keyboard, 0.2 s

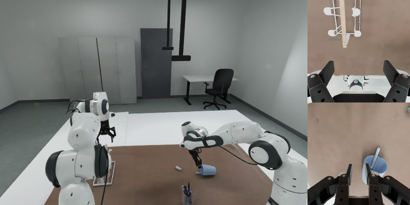R 327 851 925, 31 94 -12, -17 18 97, 30. L -324 639 903, 5 99 -15, 99 -3 13, 88. Camera 976, 0 36 93, 100 0 0

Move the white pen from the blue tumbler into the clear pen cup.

R> d8 f19 w15 i3 e2 l5 x1
